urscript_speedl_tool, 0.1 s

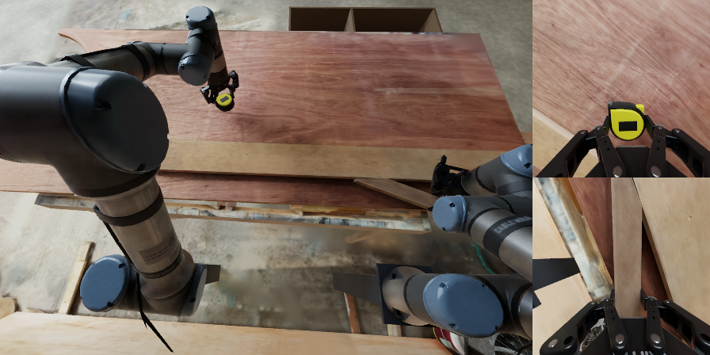R 531 744 201, 0 100 0, 40 0 91, 51. L -180 702 597, 0 100 0, 81 0 58, 69. Camera 765, -3 93 37, 100 3 0

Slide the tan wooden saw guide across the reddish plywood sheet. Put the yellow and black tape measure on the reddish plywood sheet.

speedl(in_tool([0.000, 0.000, 0.000, 0.00, 0.00, 0.00]), a=5) # right
rq_move(224) # right
speedl(in_tool([-0.013, 0.032, 0.004, 0.00, 0.00, 0.00]), a=5) # left
rq_move(173) # left
